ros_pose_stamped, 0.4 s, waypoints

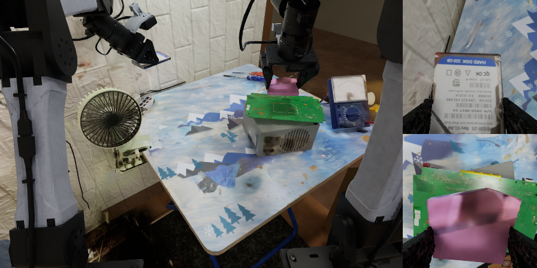R 367 -203 164, 20 -4 -98, -10 -99 2, 72. L 549 144 178, 46 -50 -74, -74 -68 0, 67. Camera -153 12 461, 76 -1 -64, -5 -100 -4
right_pose: {position: {x: 0.3665, y: -0.2030, z: 0.1642}, orientation: {x: 0.993, y: -0.051, z: 0.103, w: 0.014}}
right_gripper: {position: 0.0717}
left_pose: {position: {x: 0.5489, y: 0.1444, z: 0.1779}, orientation: {x: 0.852, y: -0.376, z: 0.334, w: 0.145}}
left_gripper: {position: 0.0671}

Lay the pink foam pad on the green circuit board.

right_pose: {position: {x: 0.3625, y: -0.2170, z: 0.1455}, orientation: {x: 0.995, y: -0.038, z: 0.096, w: 0.007}}
right_gripper: {position: 0.0553}
left_pose: {position: {x: 0.5489, y: 0.1444, z: 0.1780}, orientation: {x: 0.852, y: -0.376, z: 0.334, w: 0.144}}
left_gripper: {position: 0.0562}
